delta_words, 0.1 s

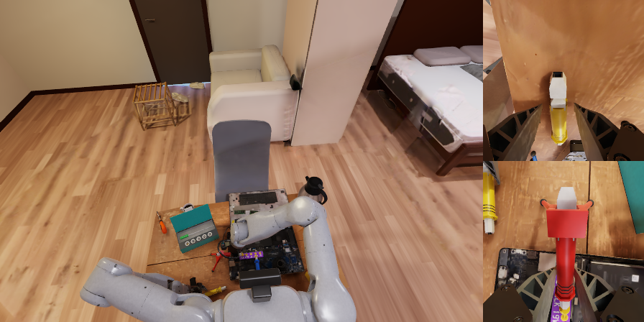R -93 1174 397, -27 96 -4, -18 0 98, 18. L -205 1235 232, 47 87 15, -31 0 95, 36. Camera 1251, -3 75 66, 100 3 0

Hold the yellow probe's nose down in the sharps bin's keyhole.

R right 1 down 3 tipleft 1 close 18 L left 1 down 3 tipaway 0 close 1
